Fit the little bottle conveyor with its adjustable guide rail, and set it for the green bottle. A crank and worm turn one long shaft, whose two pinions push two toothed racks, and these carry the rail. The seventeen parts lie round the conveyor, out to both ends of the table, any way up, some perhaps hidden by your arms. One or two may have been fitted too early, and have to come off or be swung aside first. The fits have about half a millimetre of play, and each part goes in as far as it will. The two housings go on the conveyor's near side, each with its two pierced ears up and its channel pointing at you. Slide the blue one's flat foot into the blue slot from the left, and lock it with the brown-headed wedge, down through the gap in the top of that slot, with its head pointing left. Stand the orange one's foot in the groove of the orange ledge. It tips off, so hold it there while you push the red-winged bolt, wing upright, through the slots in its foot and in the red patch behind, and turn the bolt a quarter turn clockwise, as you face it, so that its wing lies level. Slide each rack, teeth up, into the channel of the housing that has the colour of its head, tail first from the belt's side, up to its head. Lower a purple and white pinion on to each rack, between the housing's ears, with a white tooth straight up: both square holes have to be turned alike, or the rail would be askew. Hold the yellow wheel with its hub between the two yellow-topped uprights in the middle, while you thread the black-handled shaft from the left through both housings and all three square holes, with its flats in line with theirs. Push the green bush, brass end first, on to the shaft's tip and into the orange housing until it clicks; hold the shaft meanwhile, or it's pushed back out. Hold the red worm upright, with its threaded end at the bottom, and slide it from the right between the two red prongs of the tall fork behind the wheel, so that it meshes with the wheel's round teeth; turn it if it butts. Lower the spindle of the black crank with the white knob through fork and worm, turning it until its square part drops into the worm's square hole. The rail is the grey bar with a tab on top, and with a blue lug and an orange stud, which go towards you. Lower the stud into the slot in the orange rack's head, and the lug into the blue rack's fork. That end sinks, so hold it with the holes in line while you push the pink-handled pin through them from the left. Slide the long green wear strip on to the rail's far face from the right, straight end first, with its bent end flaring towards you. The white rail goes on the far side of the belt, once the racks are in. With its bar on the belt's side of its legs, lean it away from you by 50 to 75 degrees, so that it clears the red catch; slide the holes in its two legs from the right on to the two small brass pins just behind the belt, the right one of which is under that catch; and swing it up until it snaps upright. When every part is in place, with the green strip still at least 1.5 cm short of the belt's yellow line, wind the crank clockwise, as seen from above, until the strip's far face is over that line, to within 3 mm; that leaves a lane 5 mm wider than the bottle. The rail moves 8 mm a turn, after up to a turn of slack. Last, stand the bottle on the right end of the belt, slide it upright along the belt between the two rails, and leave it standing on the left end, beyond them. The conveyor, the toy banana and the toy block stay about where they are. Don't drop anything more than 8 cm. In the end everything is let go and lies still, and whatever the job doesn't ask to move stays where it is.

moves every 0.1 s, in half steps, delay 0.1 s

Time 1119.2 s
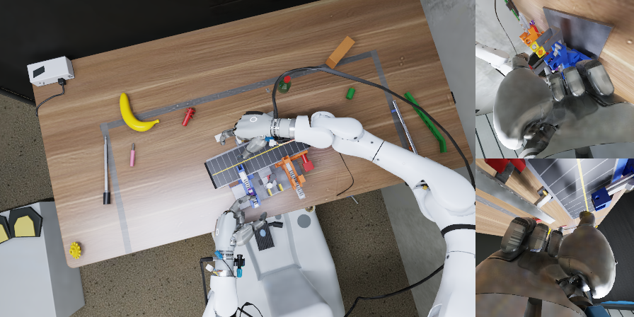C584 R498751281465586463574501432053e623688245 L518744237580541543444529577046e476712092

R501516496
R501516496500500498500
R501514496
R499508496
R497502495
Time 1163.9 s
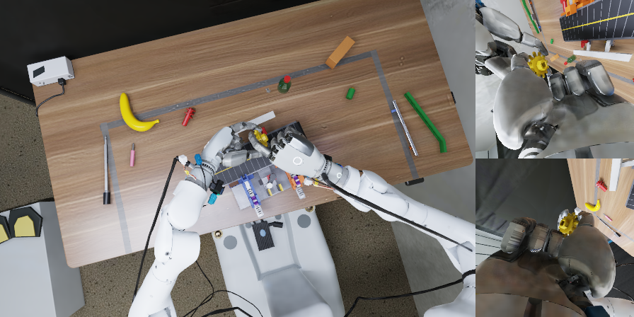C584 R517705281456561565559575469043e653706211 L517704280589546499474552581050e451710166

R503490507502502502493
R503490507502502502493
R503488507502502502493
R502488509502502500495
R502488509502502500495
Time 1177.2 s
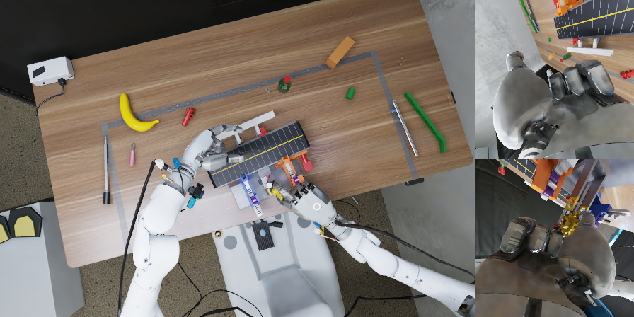C584 R533742250447568551530571436052e662712172 L505703277589546498474553581069e446707161

R502522502497504495490
R502526502497504495490
R504524503497504495490
R504524503
R504524503497500495490
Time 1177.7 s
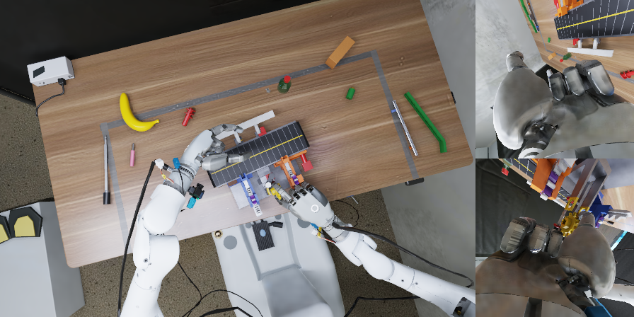C584 R532742250449567554528572437052e660713170 L505703277589546498474553581069e446707161

R504524503497500495490
R506524501495500495490
R506524501495502495490
R506524501494502497490
R506524501
R506524501
R506524501
R506524501
R506524501
R506524501
R506524501
R506524501
R506524501
R506524501
R506524501
R506524501
R506524501
R506524501
R506524501
R506524501
R506524501
R506524501
R506524501
R506524501
R506524501
R506524501
R506524501
R506524501
R506524501
R506524501
R506524501
R506524501
R506524501
R506524501
R506524501
R506524501
R506524501
R506524501
R506524501
R506524501
R506524501
R506524501
R506524501
R506524501
R506524501
R506524501
R504510501498500498490
R500498500498500500490
R503502494
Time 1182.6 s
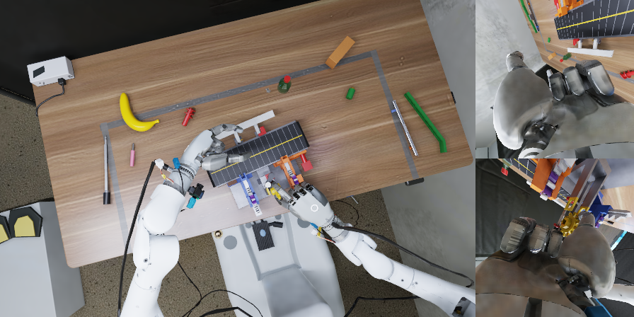C584 R532742250449567553528572436052e660714170 L505703277589546498474553581069e446707161

R506506491496502497490
R506506491
R501508492
R501514494498502498490
R501518496
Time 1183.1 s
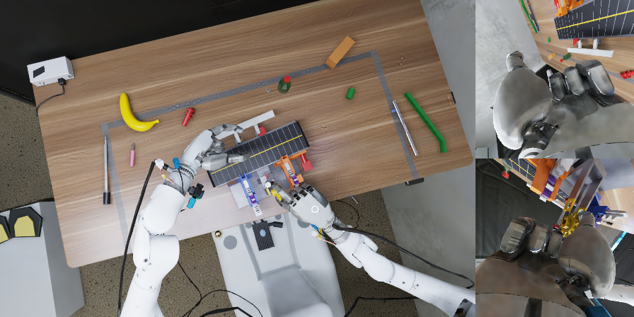C584 R533743249451569553529570435052e660713170 L505703277589546498474553581069e446707161

R500518498
R500514500
R500506500
R498502498
R498502498
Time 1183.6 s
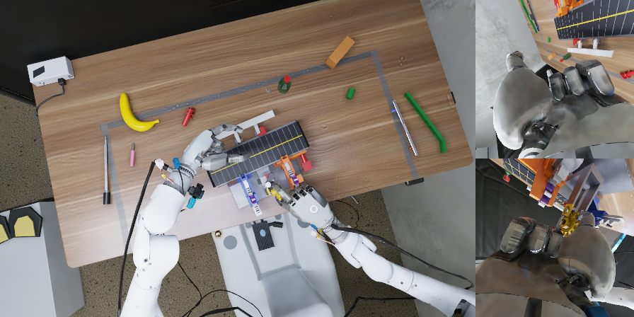C584 R533745249451570553529570434052e660714169 L505703277589546498474553581070e446707161

R498504498
R498504498
R501504496
R501504496
R500504498
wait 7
R498500498
R498500498500502498490
hold
hold
hold
hold
R498504502
R497508504
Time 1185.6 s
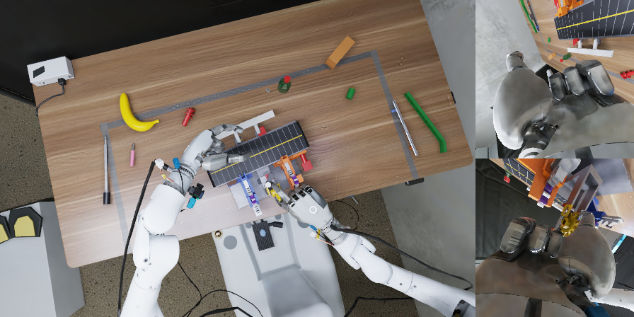C584 R532746249452570553528570434052e659714169 L505703277589546498474553581070e446707161

R499512504
R499512504
R499510504
R501506504
hold
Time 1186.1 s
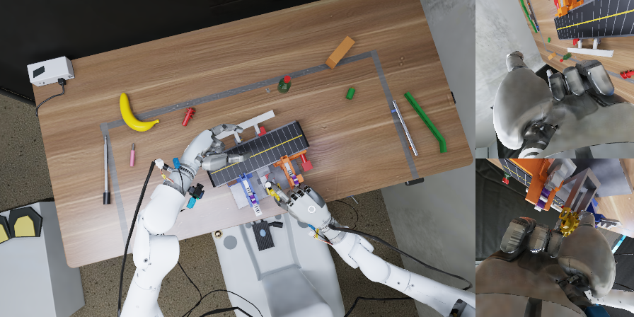C584 R532747249452570553529569434052e658715169 L505703277589546498474553581070e446707161

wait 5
R499506504
R499512504
R499516506500498500490
R499518506
R501516504
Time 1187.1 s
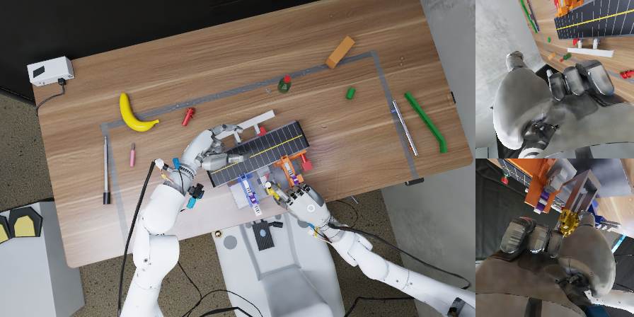C584 R531750250451569553529570435052e658716169 L505703277589546498474553581070e446707161

R502512502
R499514504
R499512504
R500506502
hold
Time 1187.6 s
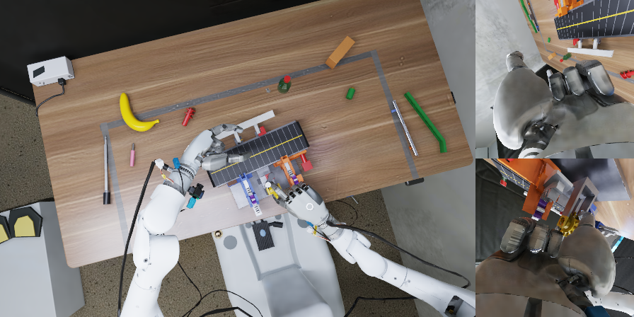C584 R531752251451570553529570435052e657716170 L505703277589546498474553581070e446707160

hold
hold
R502502500
R502502498
R502502498
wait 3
L475514493499494504489
L449528488496488509489
L434540485493484513500
L456532487494488509500
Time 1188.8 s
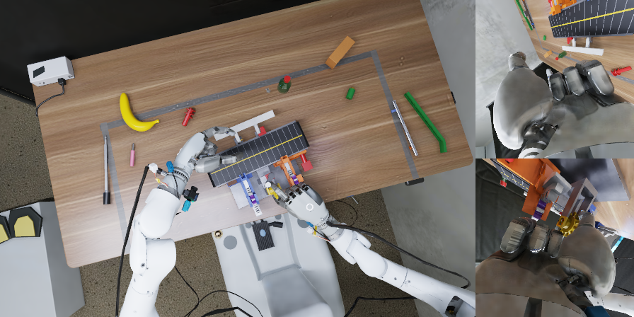C584 R531752250451570553529570435052e657716170 L497706276587550503466553578060e444706156

L456532487494488509490
L448536484492488511489
L434540483491484513500
L454530487494488509500
L456530487494490509490
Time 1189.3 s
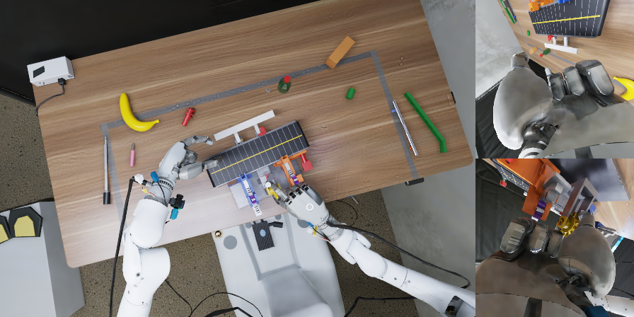C584 R531752250451570553529570435052e657716170 L485713274582556510455553571049e442705150

L446534486494488509490
L432538485493484513500
L454534487494488509500
L456534485494488509489
L446534486494486509489e489484473
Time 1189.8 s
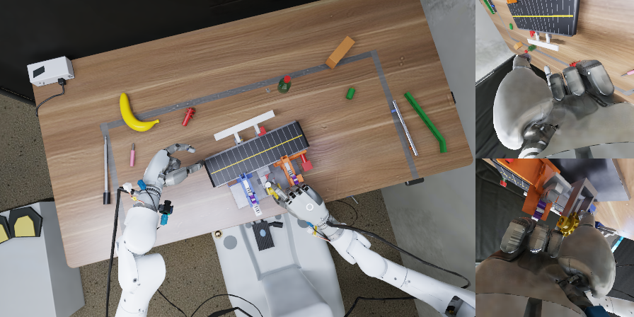C584 R531752250451570553529570435052e657716170 L472721271575564516442552563033e441703144

L436540484492484511500e489480471
L452532487494488509500
L452530487494488509500
L444534485494486511500
L434540483491484513500
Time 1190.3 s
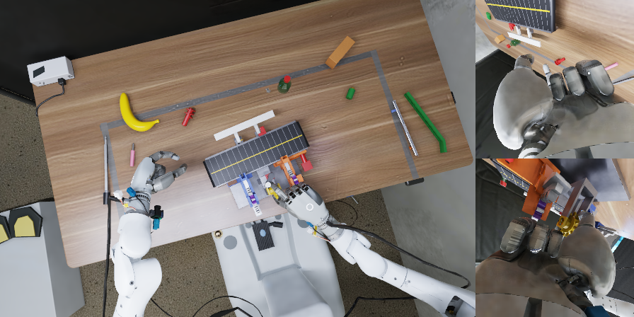C584 R531752250451570553529570435052e657716170 L460727268568570521433549555027e440701140

L454530487494490509500
L454530487494490509500
L443532487494486511500
L434538483494482511500
L454528487495488507500
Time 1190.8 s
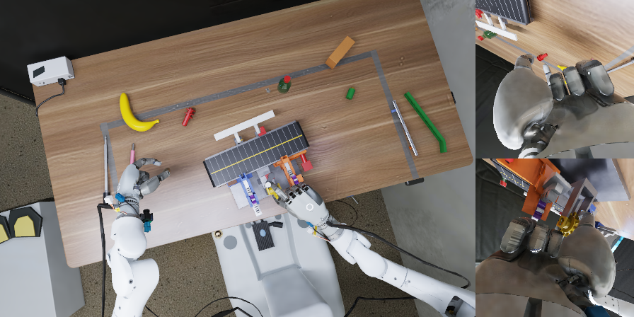C584 R531752250451570553529570435051e657716170 L445736265557578525421544543027e439699137

L456530487495490507500e493486493
L443534487494486511500e493484495
L432540483491484513500
L454530487494490509500
L453528489494488509500
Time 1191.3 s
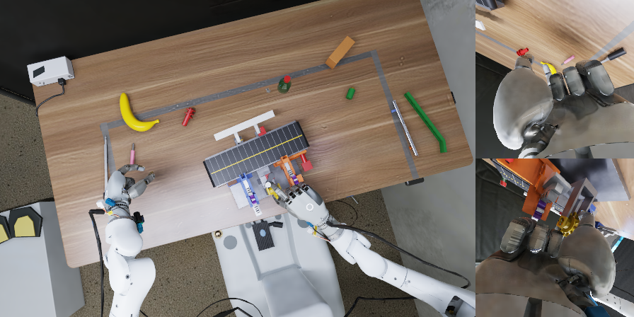C584 R531752250451570553529570435051e657716170 L433742262549583527415540533027e438698136

L445534488494486509500
L436536486494484511500
L455524491497488507500
L457526490495488507500
L445530491494486509500e496496509
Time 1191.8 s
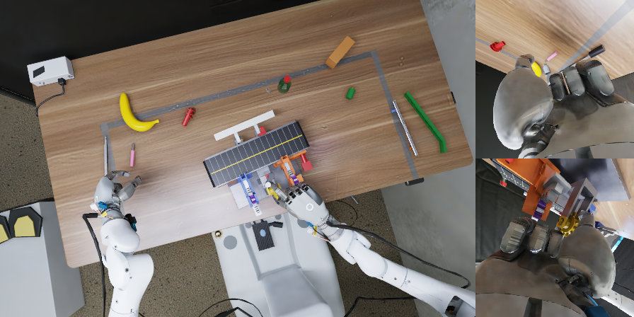C584 R531752250451570553529570435051e657716170 L420750259539588528409534521027e439698136

L435534490494484511500
L451518493496490509500
L451518493496490509500
L445528491496486511500
L437534490496484511500
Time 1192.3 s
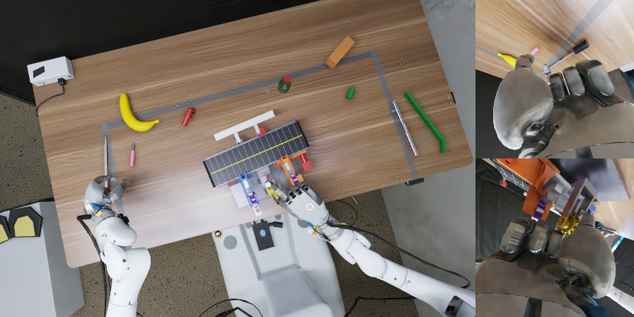C584 R531752250451570553529570435051e657716170 L407757256528592527404527510027e439699138

L458522494497488507500
L456522494497488507500
L448524494496488509500
L449528492497488507500
L458520498497490507500
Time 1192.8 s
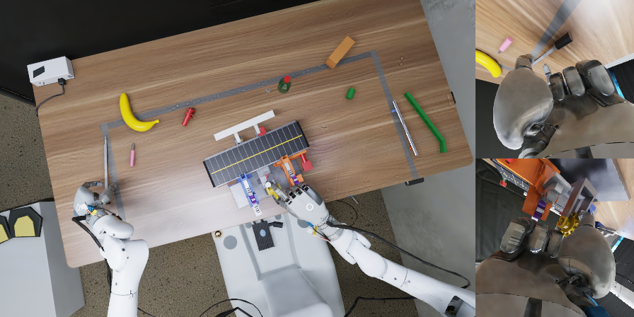C584 R531752250451570553529570435051e657716170 L394765253518595525402519498027e440701142

L473512501499492504500
L487514506500494502500
L491518506e500500512
L495520505e500498512
L489512504500498502500
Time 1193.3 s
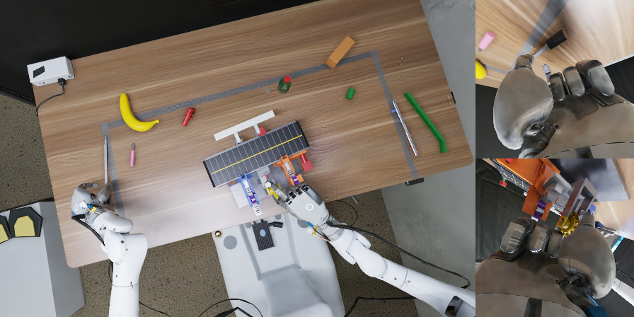C584 R531752250451570553529570435051e657716170 L389770253514596525402516493027e441703146

L487508504
L497512506500498502500
L495512505
L497514506
L497510504
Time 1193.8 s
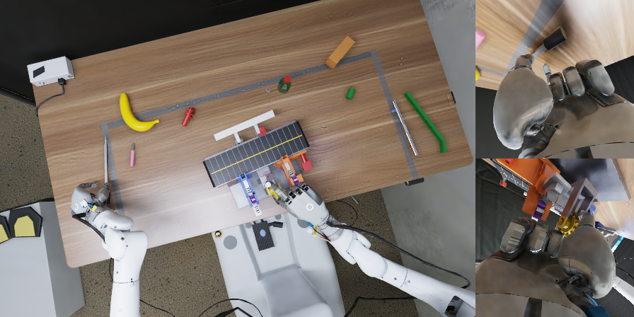C584 R531752250451570553529570435051e657716170 L387773253512596524401514491027e441704147

L499504504
L501498504
L501498504
L501498504
hold
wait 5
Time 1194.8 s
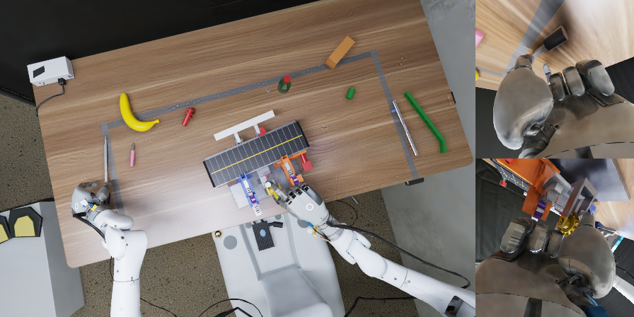C584 R531752250451570553529570435051e657716170 L387774253512596524401514491027e442704148

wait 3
L504512501498500510500
L506520501497502516500
L518528503496504511500
L510520502498504510500
L506516503
L504518501
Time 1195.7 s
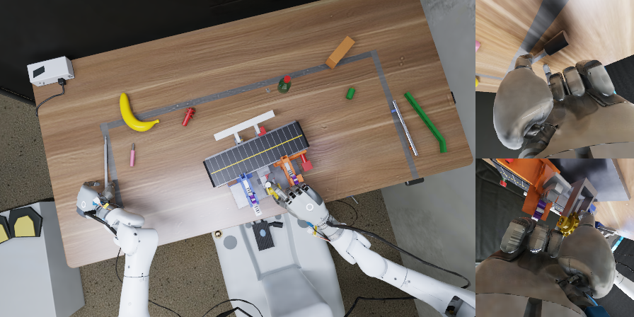C584 R531752250451570553529570435051e657716170 L388777254502597522400504493027e444707149

L504520501
L502518502
L502512502
L502504502500500500473
L502500502500500500473
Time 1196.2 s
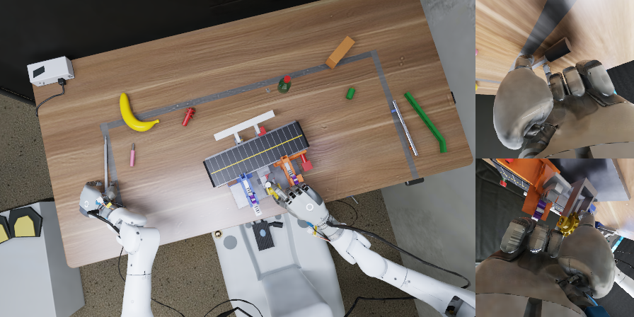C584 R531752250451570553529570435051e657716170 L388781254502598522400503493017e445709149

hold
hold
hold
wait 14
L502472498
L507444497500504500498
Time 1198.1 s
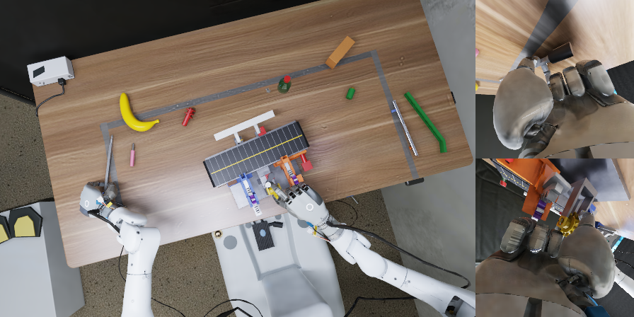C584 R531752250451570552529570435051e657716170 L389781254502598522400504493005e445708149

L526438491502514502498
L548456474502524502498
L560480463498526500498
L561488457498526502498
L565488457498528502498
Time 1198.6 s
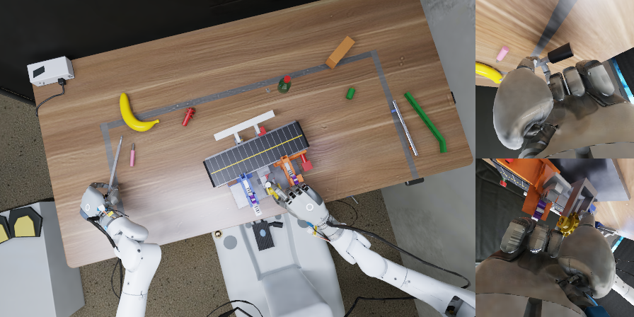C584 R531752250451570552529570435051e657716170 L398768252506597524400504507005e441702138

L565492457498528502498
L568496454496528501498
L570496454496528501498
L570498454496528501498
L572502453496528499498
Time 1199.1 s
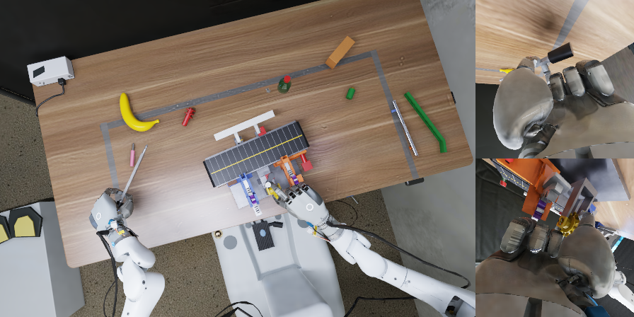C584 R531752250451570552529570435051e657716170 L414761245510596524405502532005e438691122

L574504451494528499498
L573508449494528499498
L575508449494528499498
L575506447494528497498e519484441
L574506451494526497498e523490441
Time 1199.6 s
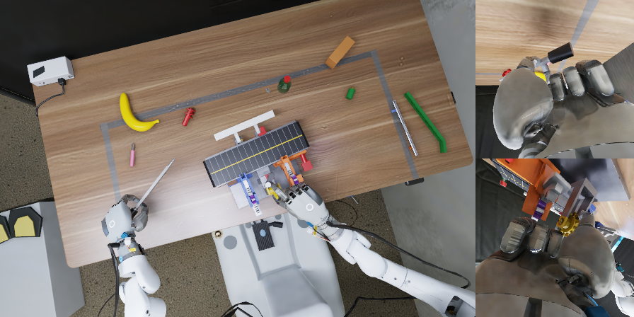C584 R531752250451570552529570435051e657716170 L428756239514597522414501552005e439682111

L570502452496524497499
L571494457498526498499
L569492458498526498499
L567494456498524498499
L569490458498526498499
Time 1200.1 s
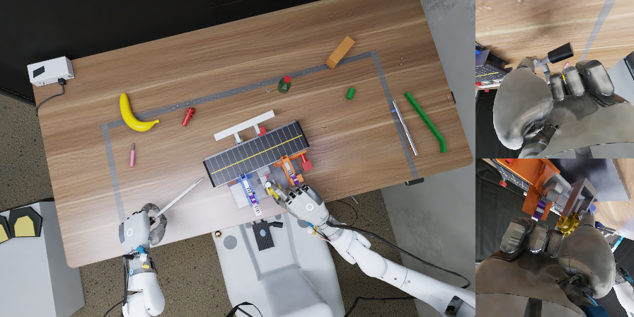C584 R531752250451570552529570435051e657716170 L446752230519597518430501572005e444678098

L567490460498524498499
L562492465498522498499
L555494470498520498499
L547494476500518498499
L538494481500514500499
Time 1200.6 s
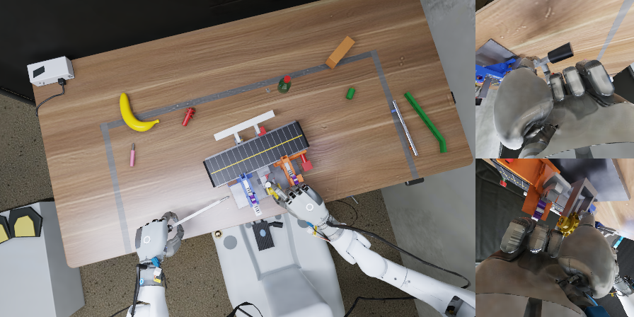C584 R531752250451570552529570435051e657716170 L459749224523596514444501583005e447675093

L527496487500508500499
L523502494
L520508500500504500499
L522508502
L520506504
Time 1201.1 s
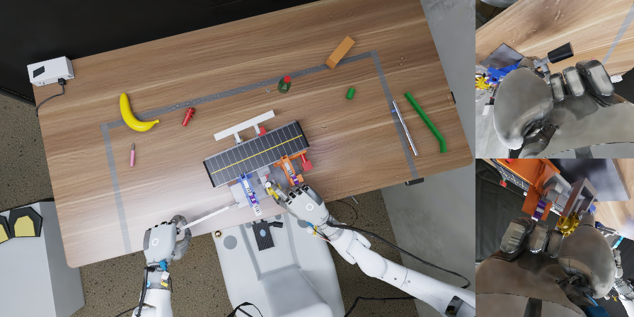C584 R531752250451570552529570435051e657716170 L465749222524596513448501586005e447674091

L517504505
L519504506
L517502505
L511500504
L507498503
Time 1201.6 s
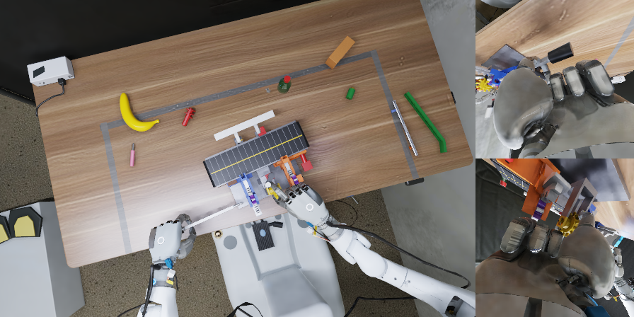C584 R531752250451570552529570435051e657716170 L468751223524596512449501586005e446674093

L504498503
L504498501
L504498501
L504498501
L504498501
L504498501
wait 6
L504504503511502504499
L505506505524502511499
L506510499517500507499
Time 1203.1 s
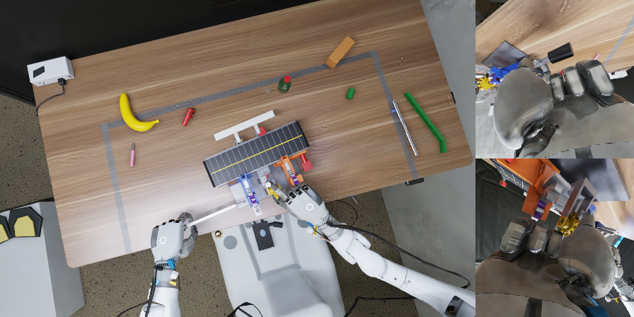C584 R531752250451570552529570435051e657716170 L469750224521596519451493587005e446674093

L506510499507498503499
L504504503
L504500503
L499496504
hold
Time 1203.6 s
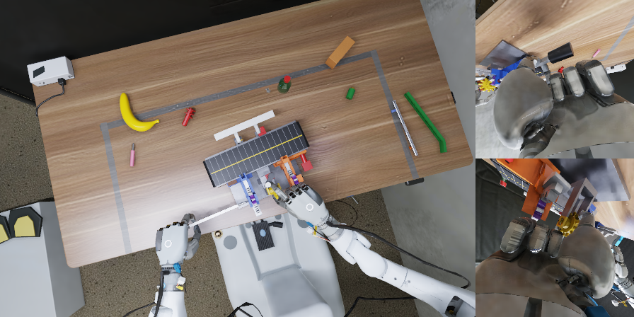C584 R531752250451570552529570435051e657716170 L471751224518595525451487586005e447675093

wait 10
L500502500494500497499
L500502500489500494499
L499496504489500496499
L501496504489500496499
L503496505494500497499
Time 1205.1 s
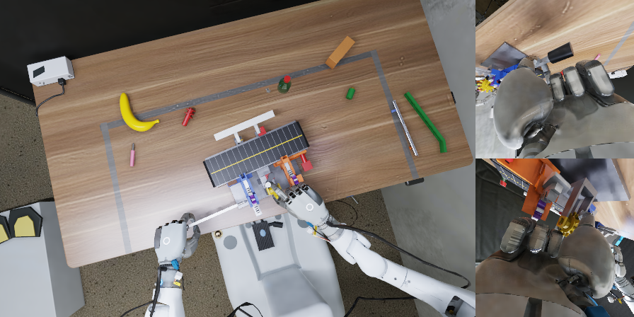C584 R531752250451570552529570435051e657716170 L471752224522596516450497586005e446675094

L501496504
hold
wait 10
L504498501
L507498503
L511500504
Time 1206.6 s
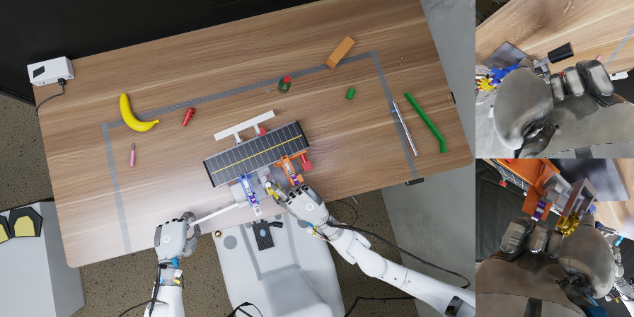C584 R531752250451570552529570435051e657716170 L471751225522596516450497586005e445675095

L511500504
L507498503
hold
hold
hold
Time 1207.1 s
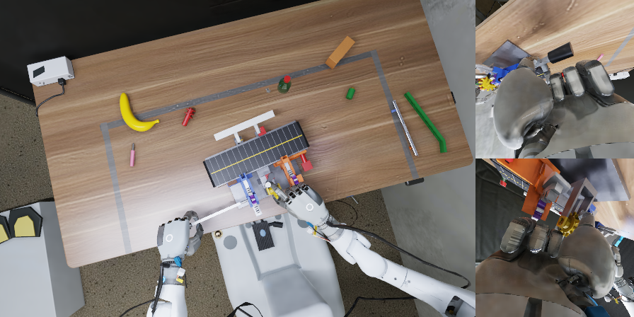C584 R531752250451570552529570435051e657716170 L473751225522596516450497586005e445675096

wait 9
L506502501
L510502502500502500499
L513500505
L511498508
L513498509
L513498509
